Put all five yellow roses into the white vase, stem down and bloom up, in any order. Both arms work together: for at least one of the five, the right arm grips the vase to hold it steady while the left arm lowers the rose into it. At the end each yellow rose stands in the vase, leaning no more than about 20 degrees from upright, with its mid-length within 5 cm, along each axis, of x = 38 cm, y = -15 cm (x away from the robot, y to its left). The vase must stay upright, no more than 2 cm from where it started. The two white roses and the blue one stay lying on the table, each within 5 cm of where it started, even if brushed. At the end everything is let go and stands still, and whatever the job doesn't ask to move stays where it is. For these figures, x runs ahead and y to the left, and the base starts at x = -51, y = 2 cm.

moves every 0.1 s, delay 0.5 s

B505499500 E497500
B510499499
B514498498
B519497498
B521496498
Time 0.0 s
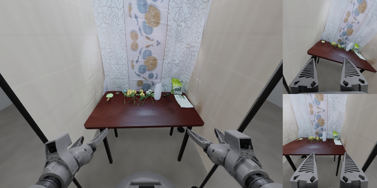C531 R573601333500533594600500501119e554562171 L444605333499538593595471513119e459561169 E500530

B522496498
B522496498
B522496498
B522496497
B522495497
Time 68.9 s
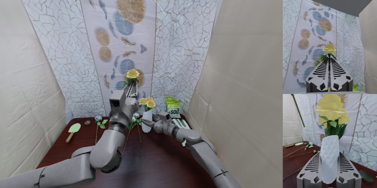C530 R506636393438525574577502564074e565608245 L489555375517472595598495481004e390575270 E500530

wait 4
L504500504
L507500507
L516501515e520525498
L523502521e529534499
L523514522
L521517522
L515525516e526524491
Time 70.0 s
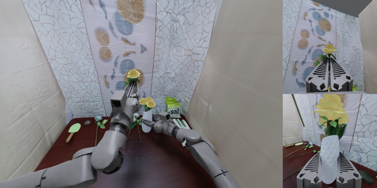C530 R506636393438525574577502564074e565608245 L490555375517472594598494480004e392577269 E500530

L508531510e522524481
L505538505
L502536504
L502537504
L501533503e513512485
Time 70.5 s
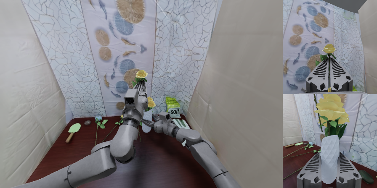C530 R506636393438525574577502564074e565608245 L500558384517472594598495480004e403588271 E500530

L502531503e515513484
L503537503
L503536504
L503532505
L503529505
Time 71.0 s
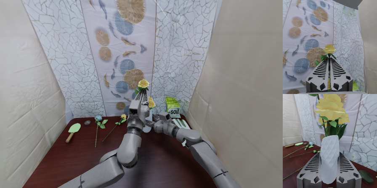C530 R506636393438525574577502564074e565608245 L502574387517471594598495480004e410595265 E500530

L503529505e515507499
L503527505500501501497e512505499
L503525503500502501497
L502518502500502501497
L503514502500504503497
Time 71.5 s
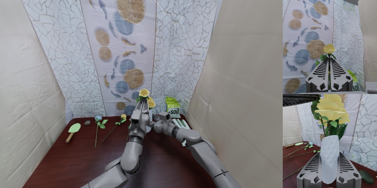C530 R506636393438525574577502564074e565608245 L503590388517472595598494481004e416599262 E500530

L504512502500505504497
L501513502500505503497
L501510502500503502497
L501508502500503503497
L502506501500504503497
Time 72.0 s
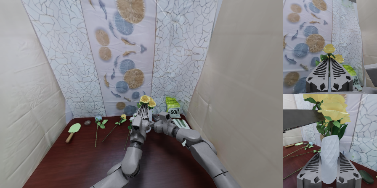C530 R506636393438525574577502564074e565608245 L505600389521472594597496478004e420601263 E500530

L501507501499504503497
L502507501499504504497
L504507500500504504497
L504507500500504503497
L504507499499503502515
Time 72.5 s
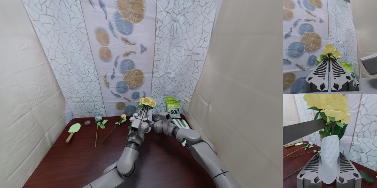C530 R506636393438525574577502564074e565608245 L507604390529472592595502470004e418599265 E500530

L503506499499501502515
L502505499499500501512
L499502501
L499502501
hold
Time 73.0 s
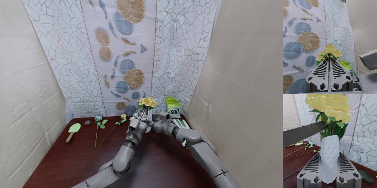C530 R506636393438525574577502564074e565608245 L507605390536473590593506465005e414597266 E500530

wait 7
L498500495
L496500491
L492501483499501500500
L488502478498501501500
L482507482494501503500
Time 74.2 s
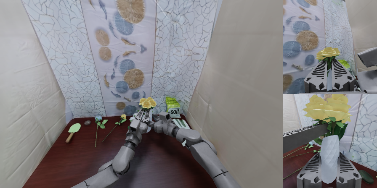C530 R506636393438525574577502564074e565608245 L508607390536474589593507464017e414597266 E500530

L477512487491501504500
L475517498488502507500
L475521508485503508500
L486511506491503506500
L486511506491503506500e482480499
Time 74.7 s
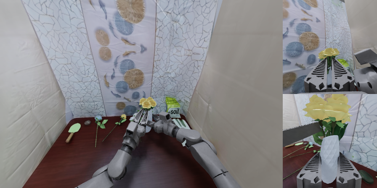C530 R506636393438525574577502564074e565608245 L504607384537477590593507464017e408594262 E500530

L480516512486503507500e479473501
L486513507490502506500
L486514507490502506505
L480517513486503507505
L485509511491503506500
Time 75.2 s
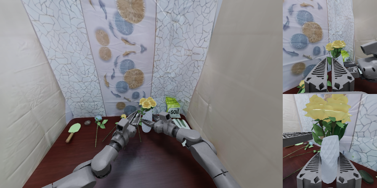C530 R506636393438525574577502564074e565608245 L493615385541499591591509460017e394583260 E500530

L484509511491503506500
L480515513486503507500
L484507512491502506500
L484507512491502506500
L479515514486502507500
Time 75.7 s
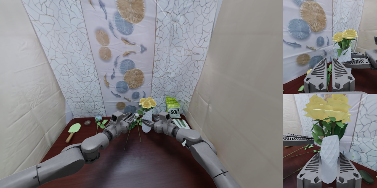C530 R506636393438525574577502564074e565608245 L483624391542523588589509455020e386571262 E500530

L481507514491501506500
L482505515491501506500
L480513513486502507500
L480510515485500509505
L484506515485498510505
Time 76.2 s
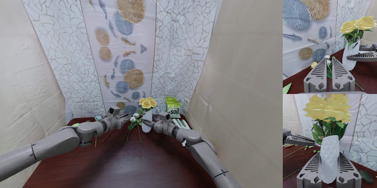C530 R506636393438525574577502564074e565608245 L474632395542545579586508450020e383562268 E500530

L490504511486497510500
L492500510487496510500
L494501508486496511500
L495502507486496511500
L498501507486496510500
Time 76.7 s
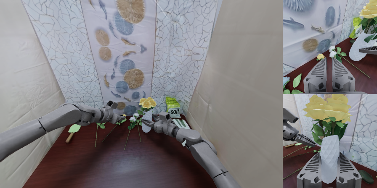C530 R506636393438525574577502564074e565608245 L463641400534568565585508447023e386558280 E500530

L498503506486496510500e537463550
L500496508492498506500
L493485518496496505500
L495497508493497506500
L497498507493497506500
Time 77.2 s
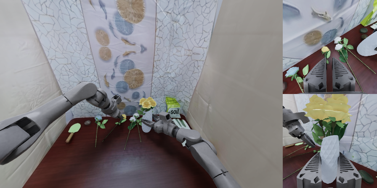C530 R506636393438525574577502564074e565608245 L456646402513588545587512451024e398555300 E500530

L501492509497498503500
L503495506496499502500
L501500503494499503500e532475516
L499497507495498504500
L501494510498498503500
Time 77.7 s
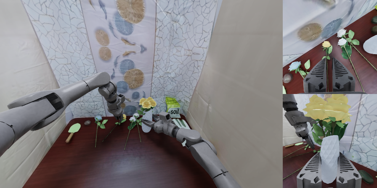C530 R506636393438525574577502564074e565608245 L453650402499596529587515454024e413542316 E500530

L502497505498499502500
L501500502497499502500e535483507
L501499502e526486505
L506490511
L505496504
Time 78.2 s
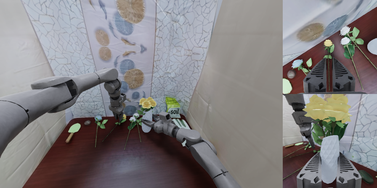C530 R506636393438525574577502564074e565608245 L452650403492598519588516455024e428532324 E500530

L503500501
L503500501
L502500501
hold
hold
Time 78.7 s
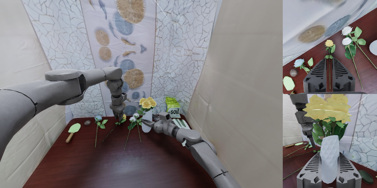C530 R506636393438525574577502564074e565608245 L451650403488598516588518456024e438527326 E500530

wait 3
L498504501
L498509502
L497516503
L497520502
L498518502e520506501
L499514501e520505501
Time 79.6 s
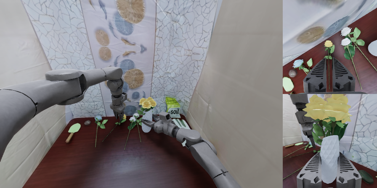C530 R506636393438525574577502564074e565608245 L452650404489598516588517456024e439527326 E500530

L503507505
L503506504
L501507502
L500508500
L500507500
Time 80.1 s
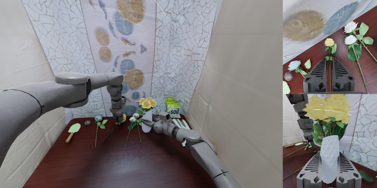C530 R506636393438525574577502564074e565608245 L450658404488598516588518455024e445530326 E500530

L499506499
L500506500
L499507500e514507498
L500505499500500501476
L504500501500500500476
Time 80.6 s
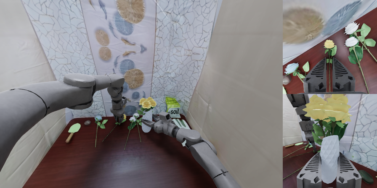C530 R506636393438525574577502564074e565608245 L450661406489598517588517456024e450531326 E500530

L500500500500500500504 B500500500
L500500500500500500506
L498500500500500500505
hold
hold
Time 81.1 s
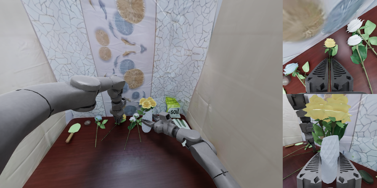C530 R506636393438525574577502564074e565608245 L449663406488598516588518456006e455533326 E500530

hold
hold
L501500499500500500493
L501500500500500500493
Le503501500
